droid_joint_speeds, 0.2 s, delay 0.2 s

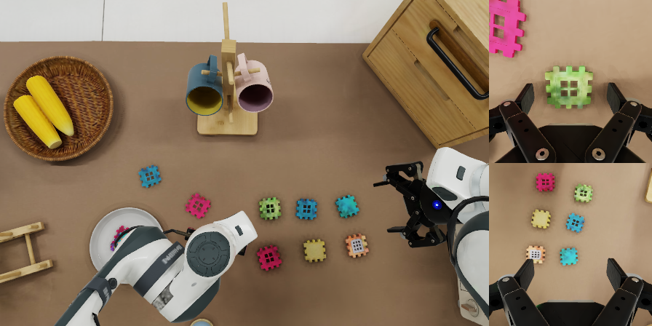R joints -17 -8 18 -121 26 109 -110, 496 -272 242, -5 37 -93, 97 24 4, 87. L joints -21 13 -19 -130 8 142 -27, 425 68 16, -1 3 -100, -28 -96 -2, 86. Camera 487 4 911, 15 -1 -99, -2 -100 1

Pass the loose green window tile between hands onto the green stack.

[0.00, 0.00, 0.00, 0.00, 0.00, 0.00, 0.00, 0.00, 0.01, 0.01, 0.00, 0.01, -0.02, -0.01, 0.02, 0.52]
